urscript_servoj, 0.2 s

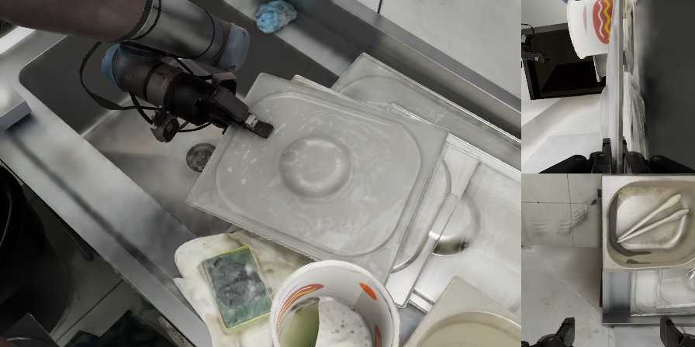R joints 45 -127 111 -94 -71 -41, 370 -344 415, 46 0 -89, -1 100 0, 88. L joints 107 -34 88 -18 -171 131, 511 307 37, 16 -98 10, 12 -8 -99, 10. Camera 154 -5 758, 36 32 -88, 66 -75 0
servoj([0.7901, -2.2081, 1.9290, -1.6334, -1.2386, -0.7172]) # right
rq_move(0) # right
servoj([1.8619, -0.5983, 1.5274, -0.3178, -2.9801, 2.2939]) # left
rq_move(225) # left

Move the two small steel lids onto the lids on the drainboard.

servoj([1.8604, -0.6268, 1.5169, -0.2712, -2.9780, 2.3030]) # left
rq_move(255) # left
